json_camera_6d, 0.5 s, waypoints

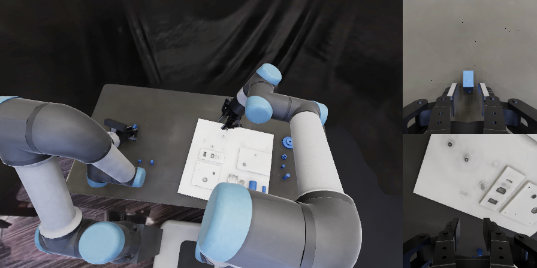R 92 -46 882, -42 49 76, 25 87 -42, 28. L -336 -19 1032, 23 -28 93, 94 32 -14, 25. Camera 951, 2 -44 -90
{"right": {"position": [0.092, -0.046, 0.882], "rotation": [0.870, -0.015, 0.492, 0.252, 0.872, -0.420], "gripper": 0.028}, "left": {"position": [-0.336, -0.019, 1.032], "rotation": [0.258, -0.906, -0.336, 0.937, 0.319, -0.140], "gripper": 0.025}}

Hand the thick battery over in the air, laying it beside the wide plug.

{"right": {"position": [0.092, -0.046, 0.882], "rotation": [0.870, -0.014, 0.493, 0.252, 0.872, -0.420], "gripper": 0.028}, "left": {"position": [-0.336, -0.031, 1.007], "rotation": [0.258, -0.906, -0.336, 0.938, 0.319, -0.139], "gripper": 0.047}}
